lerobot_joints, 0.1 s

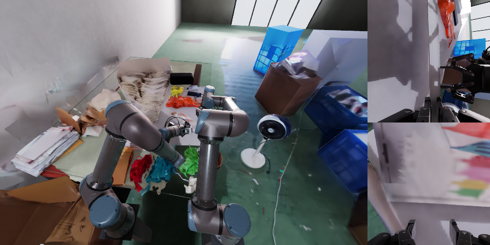R joints 86 -43 66 -105 -83 38, 745 -174 43, -12 11 -99, 66 75 1, 53. L joints 49 -52 120 -218 -90 91, 606 -77 102, 65 -58 -50, 37 -34 87, 10. Camera -129 -55 923, 69 3 -72, 5 -100 1
{"right_j1.pos": 85.6, "right_j2.pos": -43.5, "right_j3.pos": 66.0, "right_j4.pos": -104.8, "right_j5.pos": -83.5, "right_j6.pos": 37.6, "right_grip.pos": 60, "left_j1.pos": 48.8, "left_j2.pos": -51.6, "left_j3.pos": 119.5, "left_j4.pos": -218.2, "left_j5.pos": -89.8, "left_j6.pos": 91.1, "left_grip.pos": 11}

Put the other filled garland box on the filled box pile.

{"right_j1.pos": 85.0, "right_j2.pos": -42.7, "right_j3.pos": 62.2, "right_j4.pos": -101.8, "right_j5.pos": -83.6, "right_j6.pos": 36.9, "right_grip.pos": 60, "left_j1.pos": 48.9, "left_j2.pos": -52.4, "left_j3.pos": 120.3, "left_j4.pos": -220.3, "left_j5.pos": -90.0, "left_j6.pos": 91.1, "left_grip.pos": 0}
